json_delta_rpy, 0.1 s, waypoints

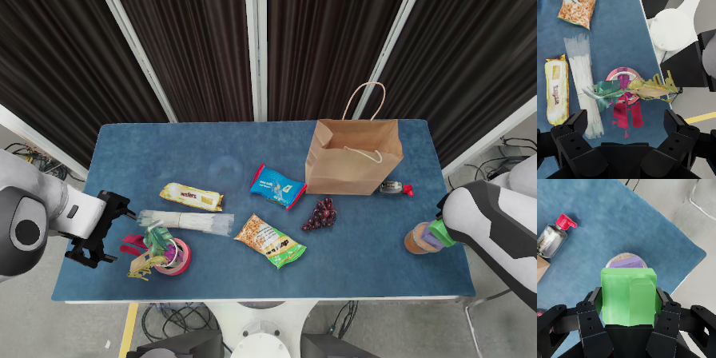R 372 -453 196, 0 -1 -100, -78 -63 1, 56. L 306 299 251, -5 -20 -98, -97 24 0, 85. Camera 179 -33 869, 41 3 -91, 4 -100 -1

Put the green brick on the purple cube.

{"right": {"position": {"x": 1.4, "y": -5.7, "z": -15.1}, "rotation": {"roll": 0.9, "pitch": 0.1, "yaw": 0.6}, "grip": 0.18}, "left": {"position": {"x": -0.3, "y": -0.5, "z": 0.1}, "rotation": {"roll": 0.0, "pitch": 0.3, "yaw": 0.1}}}
